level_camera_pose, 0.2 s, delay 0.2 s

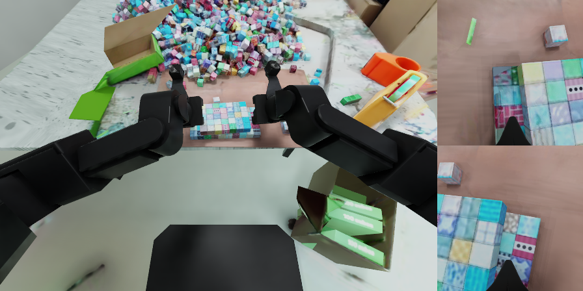R 107 389 328, -31 81 50, 95 21 24, 0. L -72 386 315, 17 82 55, 98 -18 -3, 0. Base. Camera 442, 0 87 50, 100 0 0
R527597332469581550595521524000 L482597329517582555598482497000 B500500500

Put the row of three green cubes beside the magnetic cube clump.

R535587335475575561597520516015 L475586330517580558598481496015
